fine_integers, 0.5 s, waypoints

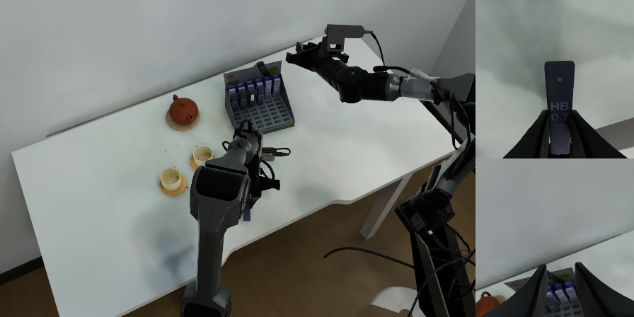R 440 -182 302, 93 -9 -34, -19 -94 -27, 26. L 231 88 44, -19 10 -98, -46 -89 0, 17. Camera -250 365 1123, 48 -25 -84, -46 -89 0
43957,-18208,30198,-24433,4827,-17308,2581,23112,8774,4395,-29843,7230,3187,1695

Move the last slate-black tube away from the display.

43944,-18156,30141,-24350,4847,-17350,2487,20571,10108,3770,-27464,13256,2442,244
